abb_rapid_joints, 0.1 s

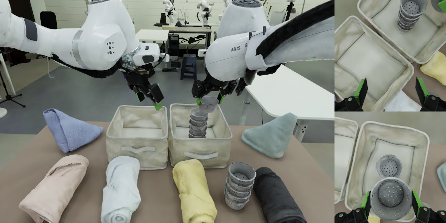R joints 3 -5 21 -119 -4 137 15, 573 -154 239, 41 10 -91, 25 -97 0, 75. L joints -23 -2 -9 -114 -8 136 17, 537 48 241, 29 -30 -91, -71 -71 0, 86. Camera -103 -22 562, 88 2 -48, 3 -100 2
T_ROB_R: MoveAbsJ [2.9,-5.1,21.4,-118.7,-4.0,136.9,14.7], vmax, fine, tool0;
T_ROB_R: g_MoveTo 74.5;
T_ROB_L: MoveAbsJ [-23.1,-1.6,-8.8,-114.5,-7.6,135.9,17.2], vmax, fine, tool0;
T_ROB_L: g_MoveTo 86.4;

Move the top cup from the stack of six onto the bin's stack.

T_ROB_R: MoveAbsJ [2.8,-3.7,21.6,-116.9,-5.2,136.4,15.5], vmax, fine, tool0;
T_ROB_R: g_MoveTo 34.1;
T_ROB_L: g_MoveTo 87.0;
